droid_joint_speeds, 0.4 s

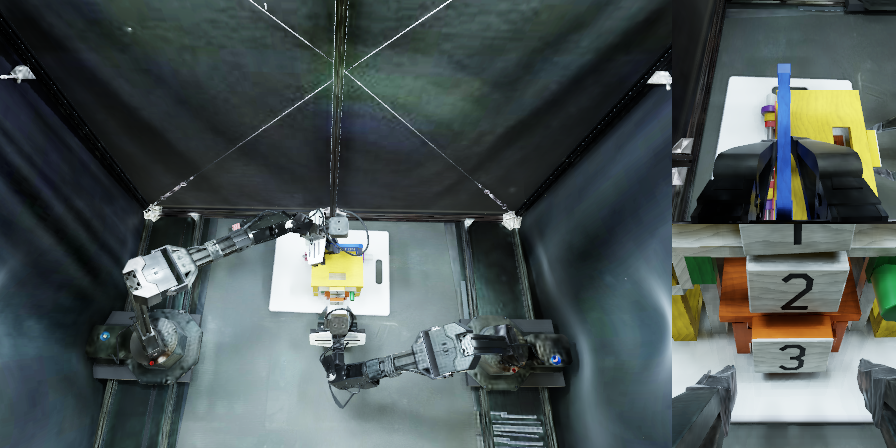R joints 10 39 4 -64 81 134, 107 -18 48, 91 1 -42, 1 -100 1, 54. L joints 36 17 -2 -29 44 49, 255 -11 163, 1 -61 -79, -100 -1 0, 10. Camera -177 10 1254, 42 -2 -91, 2 -100 3

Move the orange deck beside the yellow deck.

[-0.09, 0.04, 0.02, -0.06, -0.07, 0.01, 0.14, 0.00, 0.00, 0.00, 0.00, 0.00, 0.00, 1.00]
